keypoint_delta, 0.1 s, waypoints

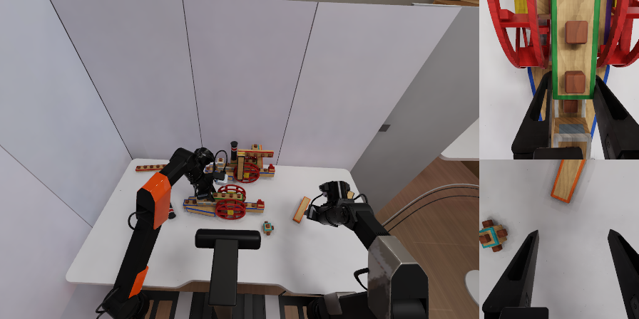R 303 676 367, -7 89 46, 97 17 -19, 59. L -82 708 464, 40 92 -1, -3 0 -100, 31. Camera 808, 3 72 70, 100 -4 0

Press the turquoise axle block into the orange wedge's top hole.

R486516523503508491510507478 L500502501501500529499500467
